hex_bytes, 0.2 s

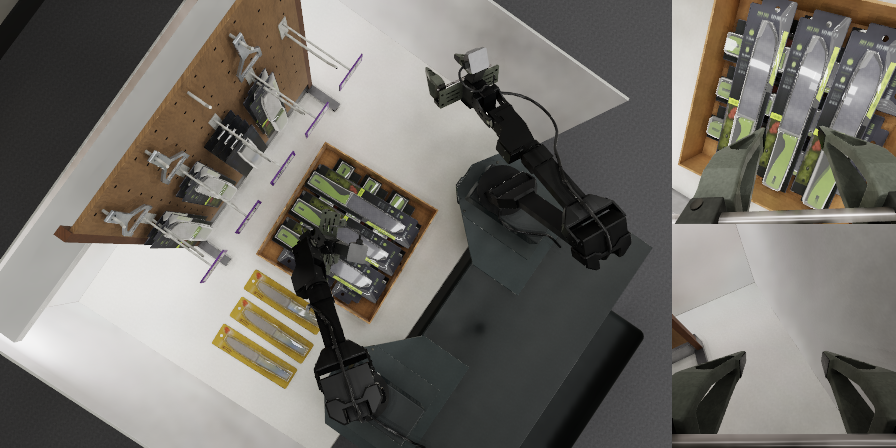R 249 1164 421, -41 56 72, 89 9 44, 68. L 11 1289 35, 36 92 14, -18 22 -96, 53. Camera 1436, 0 100 5, 100 0 0

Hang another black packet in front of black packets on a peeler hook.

8008008008008008000008149428976BA8B58FA375
